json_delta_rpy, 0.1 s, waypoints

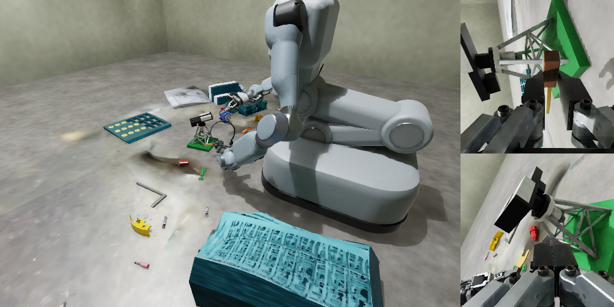R 457 -120 178, 38 88 -29, 45 -45 -77, 0. L 359 106 89, 72 -64 -28, -20 19 -96, 13. Camera -277 1069 770, 41 -73 -54, -87 -49 1

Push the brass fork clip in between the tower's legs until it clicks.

{"right": {"position": {"x": 0.2, "y": 0.3, "z": 0.3}, "rotation": {"roll": -0.1, "pitch": 0.0, "yaw": 0.0}}, "left": {"position": {"x": 13.1, "y": -35.5, "z": 0.9}, "rotation": {"roll": -4.0, "pitch": -3.8, "yaw": -3.3}, "grip": 0.00}}
